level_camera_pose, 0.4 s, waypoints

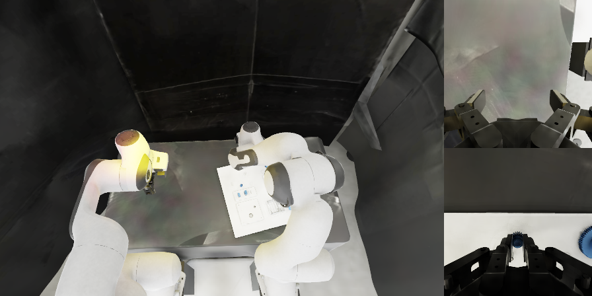R 103 1159 614, -1 100 0, 97 1 25, 14. L -297 911 400, -2 100 1, 3 1 -100, 85. Camera 1222, -2 85 52, 100 2 0
R526790404499600500597501525014 L426728350498600501503501400085

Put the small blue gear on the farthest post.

R526791403500600499597500525000
